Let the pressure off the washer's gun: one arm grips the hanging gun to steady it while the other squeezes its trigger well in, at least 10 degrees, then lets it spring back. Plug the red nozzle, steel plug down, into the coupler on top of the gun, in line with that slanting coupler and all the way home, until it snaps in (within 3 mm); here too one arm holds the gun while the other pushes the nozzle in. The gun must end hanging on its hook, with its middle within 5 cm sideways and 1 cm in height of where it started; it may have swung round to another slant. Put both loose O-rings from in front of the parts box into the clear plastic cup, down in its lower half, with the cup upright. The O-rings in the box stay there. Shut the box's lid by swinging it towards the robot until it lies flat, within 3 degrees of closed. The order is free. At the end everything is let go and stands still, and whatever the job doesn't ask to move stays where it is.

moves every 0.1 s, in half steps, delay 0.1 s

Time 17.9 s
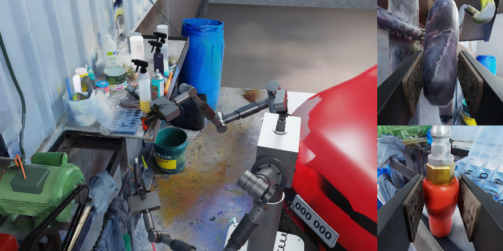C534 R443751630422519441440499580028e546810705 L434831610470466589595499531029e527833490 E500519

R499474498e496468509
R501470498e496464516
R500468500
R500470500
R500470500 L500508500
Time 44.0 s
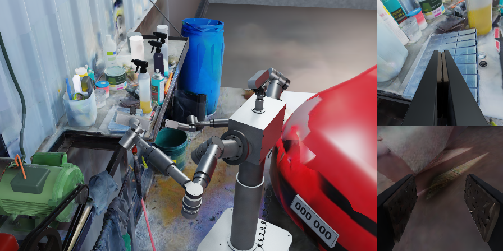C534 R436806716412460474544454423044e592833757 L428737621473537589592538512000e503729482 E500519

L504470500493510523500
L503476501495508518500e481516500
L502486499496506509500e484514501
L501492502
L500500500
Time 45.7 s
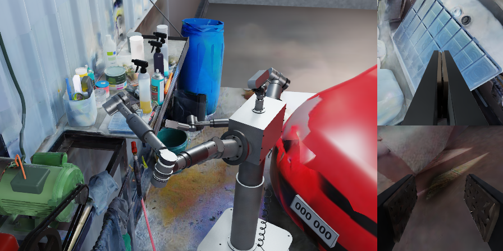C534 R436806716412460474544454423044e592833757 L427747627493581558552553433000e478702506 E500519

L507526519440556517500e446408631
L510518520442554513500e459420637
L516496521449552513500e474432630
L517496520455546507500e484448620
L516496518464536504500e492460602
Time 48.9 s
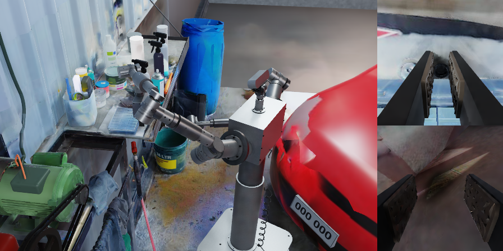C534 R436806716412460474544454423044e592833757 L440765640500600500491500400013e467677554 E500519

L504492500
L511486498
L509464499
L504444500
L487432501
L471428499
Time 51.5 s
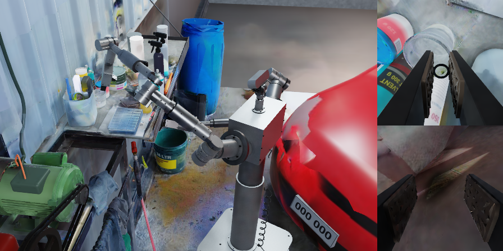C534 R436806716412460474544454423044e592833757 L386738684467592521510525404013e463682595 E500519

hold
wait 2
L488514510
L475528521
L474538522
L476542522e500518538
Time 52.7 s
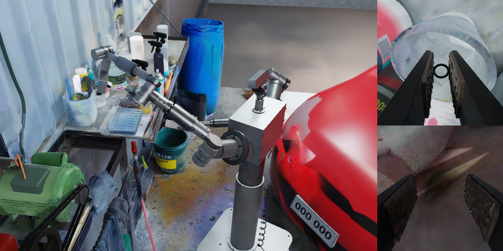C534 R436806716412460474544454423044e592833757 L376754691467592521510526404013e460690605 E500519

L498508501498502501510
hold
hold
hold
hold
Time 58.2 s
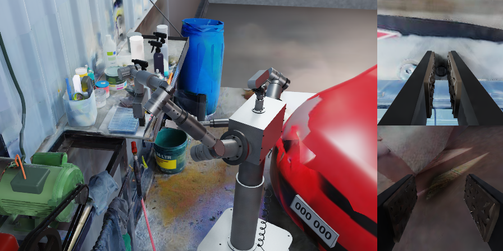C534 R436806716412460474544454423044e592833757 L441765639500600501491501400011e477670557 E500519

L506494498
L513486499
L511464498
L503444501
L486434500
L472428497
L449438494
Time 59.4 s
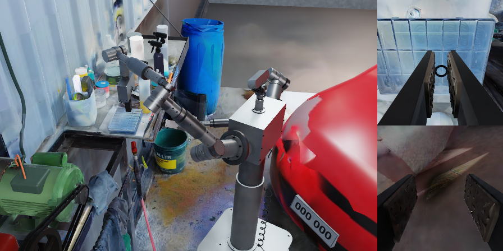C534 R436806716412460474544454423044e592833757 L425741636500600500492500400011e476670562 E500519

hold
hold
hold
L487498513502498503490e499500510
L451492550506492510490e492500540
L410488593512486519490e484506579
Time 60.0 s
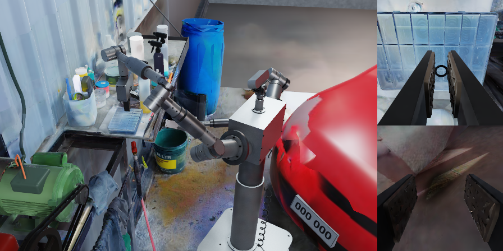C534 R436806716412460474544454423044e592833757 L422741639498600501493501400011e475671565 E500519

L382490627516480525490e476516608
L370494646520480528490e471528623
L378500651519482526490e469542626
L394504639519486523490e473548614
L418508609516490518490e479544587
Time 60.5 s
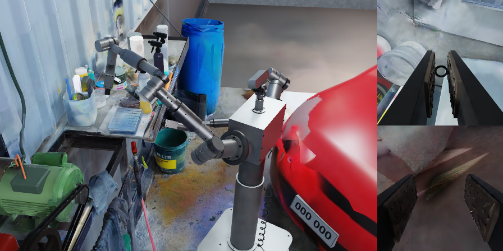C534 R436806716412460474544454423044e592833757 L389737678471594518508521402011e469677592 E500519

L453510568509494511490e485532555
L483508525e494514520
L499504506
hold
hold
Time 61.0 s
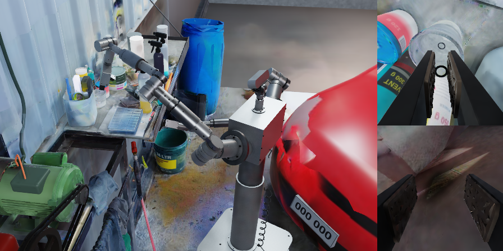C534 R436806716412460474544454423044e592833757 L383739687467592521509525404011e466683603 E500519

hold
L490514506
L481530512
L480538513
L481538512499498498490
L483540511
L485542510
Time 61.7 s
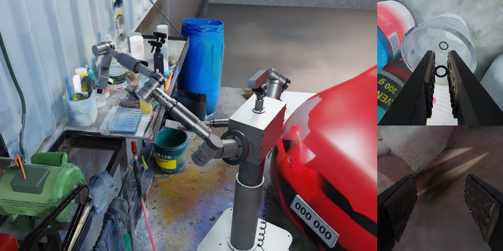C534 R436806716412460474544454423044e592833757 L379746689467592520510525404011e464686606 E500519

L485540510
L487540509
L493524504500500500514
L498508501500500500510
hold
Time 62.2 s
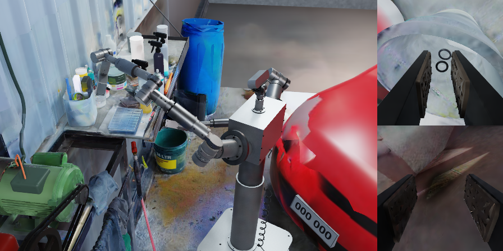C534 R436806716412460474544454423044e592833757 L376755691467592520510525404022e461690608 E500519

hold
hold
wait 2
L508478495
L515456490
L521440489
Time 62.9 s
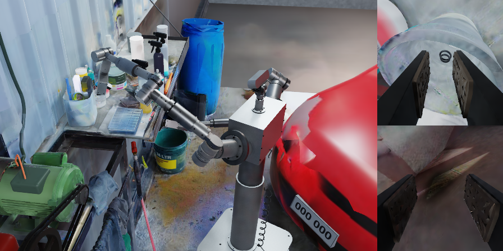C534 R436806716412460474544454423044e592833757 L378751691467592520510525404021e463688608 E500519

L522434486
L520438487
L519444488
L511470495e517488501
L504492500e512494504
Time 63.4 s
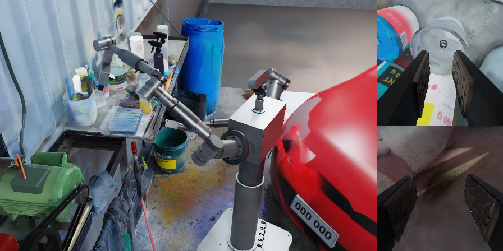C534 R436806716412460474544454423044e592833757 L382737688467592521511526404021e466684605 E500519

hold
hold
hold
hold
hold
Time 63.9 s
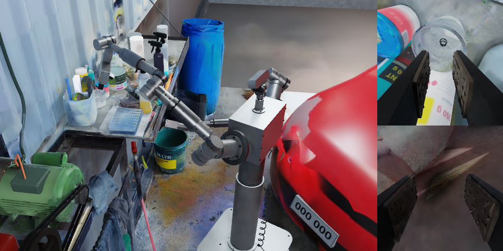C534 R436806716412460474544454423044e592833757 L382737687467592521511525404021e467684606 E500519

hold
hold
hold
hold
hold
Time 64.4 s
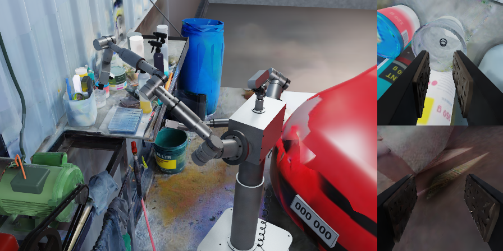C534 R436806716412460474544454423044e592833757 L382737687467592521511525404021e467684606 E500519

hold
hold
hold
hold
hold
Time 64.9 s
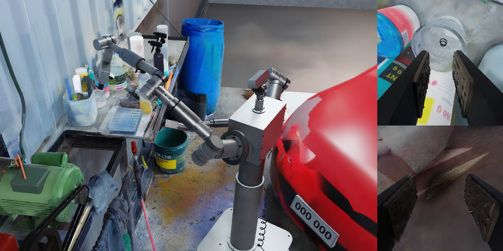C534 R436806716412460474544454423044e592833757 L382737687467592521511525404021e467684606 E500519

done
